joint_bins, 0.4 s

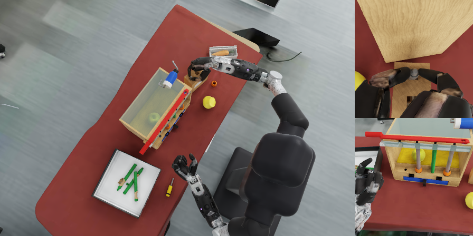R joints -40 -52 18 -76 6 22 37, 477 -297 154, 34 54 -77, 91 -39 13, 12, tips 19 20 140, 20 58 144, 4 36 87, -12 31 84, -31 30 83. L joints -16 13 -30 -97 30 -35 9, 343 83 247, 19 -51 84, 85 52 12, 41, tips 13 10 141, 13 75 147, 15 37 84, 30 31 80, 47 27 75. Camera 324 192 1409, 10 -21 -97, -91 -42 0

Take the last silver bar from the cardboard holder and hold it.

122 120 134 125 118 133 128 0 128 128 128 128 128 128 128 128 128 128 128 128 128 128 128 123 121 131 125 123 138 132 94 128 128 128 128 128 128 128 128 128 128 128 128 128 128 128
